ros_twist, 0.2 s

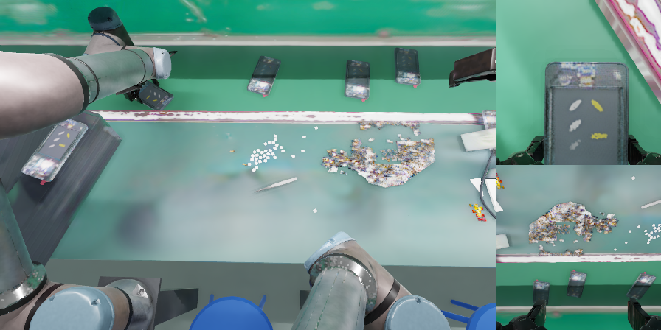R 373 -370 427, 50 -2 -87, 1 100 -1, 87. L 704 376 -21, 3 -2 -100, -85 53 -4, 88. Camera 71 -16 754, 41 2 -91, 2 -100 -1

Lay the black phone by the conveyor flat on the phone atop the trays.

right_twist: {linear: {x: 0.000, y: 0.000, z: 0.000}, angular: {x: 0.00, y: 0.00, z: 0.00}}
right_gripper: {position: 0.087}
left_twist: {linear: {x: 0.000, y: -0.001, z: 0.002}, angular: {x: 0.01, y: 0.01, z: 0.00}}
left_gripper: {position: 0.048}
